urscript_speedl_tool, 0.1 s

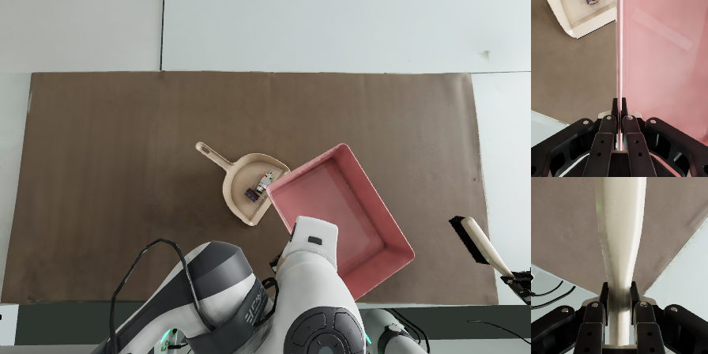R 652 613 -198, 7 98 -16, 86 2 51, 21. L 76 539 -97, 8 99 7, 86 -10 49, 5. Camera 756, 0 99 12, 100 0 0

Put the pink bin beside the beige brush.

speedl(in_tool([0.000, 0.000, 0.000, 0.00, 0.00, 0.00]), a=5) # right
rq_move(255) # right
speedl(in_tool([-0.129, 0.123, 0.100, 0.00, 0.00, 0.00]), a=5) # left
rq_move(255) # left
